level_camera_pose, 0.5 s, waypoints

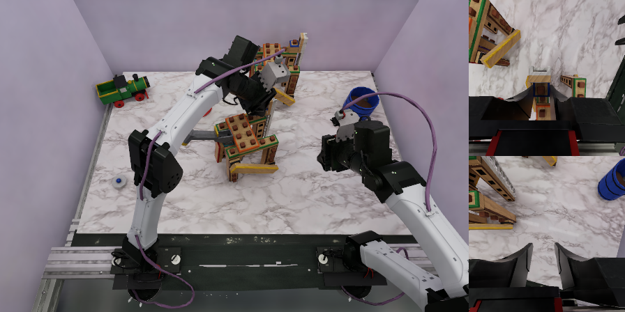R 278 675 375, -21 65 73, 96 0 28, 49. L 85 633 516, 67 71 24, 33 1 -94, 31. Camera 848, 0 88 48, 100 0 0
R569669344479565573596500528049 L521658379567571524533501406031

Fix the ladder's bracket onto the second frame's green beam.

R569669344479565573596500528050 L522659378567570524533500406000
